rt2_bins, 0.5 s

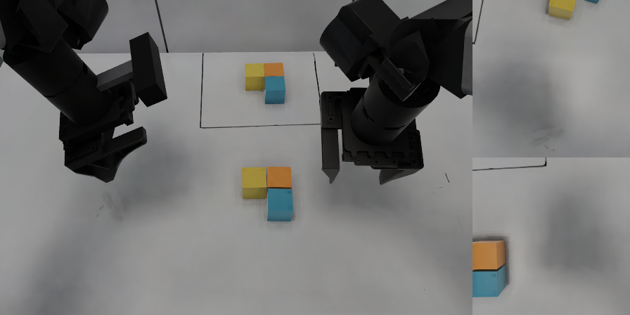R 265 -141 129, 29 -3 -96, -5 -100 1, 67. L 295 214 145, 6 -28 -96, -97 -23 1, 66. Camera -4 15 571, 57 2 -82, 0 -100 -3

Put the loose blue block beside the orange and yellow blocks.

0 128 120 130 128 128 128 26 128 128 128 128 128 128 27
